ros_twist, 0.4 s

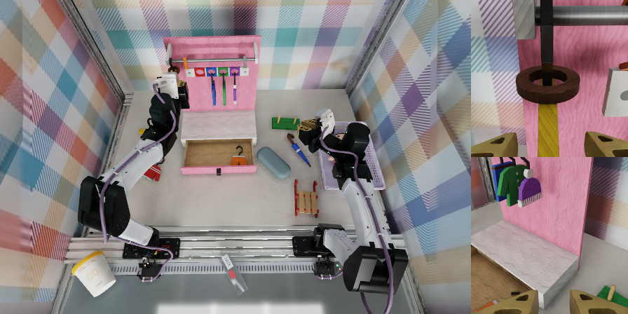R 324 -218 301, 76 63 -18, 64 -77 0, 16. L 478 203 346, 100 2 -1, 2 -100 1, 37. Camera -161 1 954, 50 0 -87, -1 -100 -1

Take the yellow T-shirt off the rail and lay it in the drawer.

right_twist: {linear: {x: 0.000, y: 0.000, z: 0.000}, angular: {x: 0.00, y: 0.00, z: 0.00}}
right_gripper: {position: 0.016}
left_twist: {linear: {x: 0.002, y: -0.001, z: -0.002}, angular: {x: 0.00, y: 0.00, z: 0.00}}
left_gripper: {position: 0.038}
